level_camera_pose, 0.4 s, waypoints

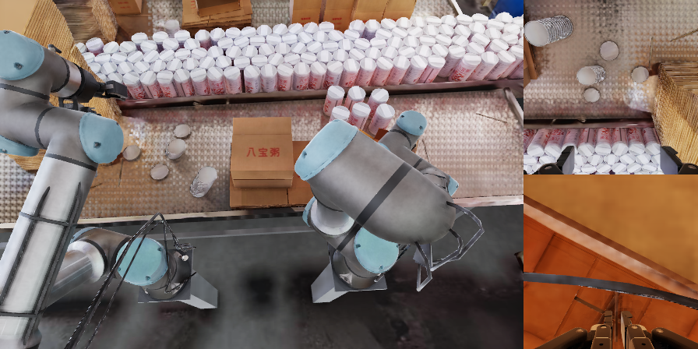R 385 982 486, -3 100 -8, -6 8 99, 13. L -413 597 542, -4 87 49, -100 -1 -5, 88. Camera 1020, -2 88 47, 100 2 0
R596746371497600492494508599013 L397649386496587549400499495088

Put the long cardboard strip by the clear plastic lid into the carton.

R596745372497600492494508600048
